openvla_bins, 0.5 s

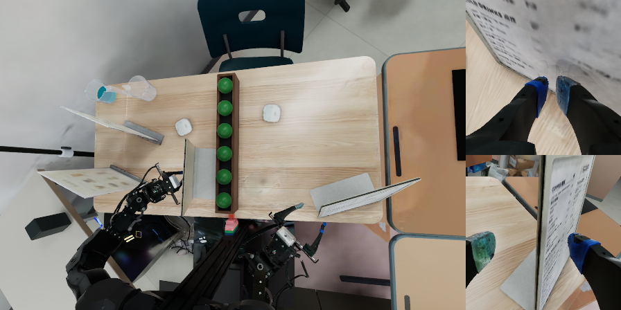R 218 162 589, 69 -72 1, 62 59 -51, 66. L -178 73 832, 70 -40 59, 46 89 5, 8. Camera 850, -22 -5 -97

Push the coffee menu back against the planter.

128 128 128 128 128 128 185 139 130 126 128 128 128 22
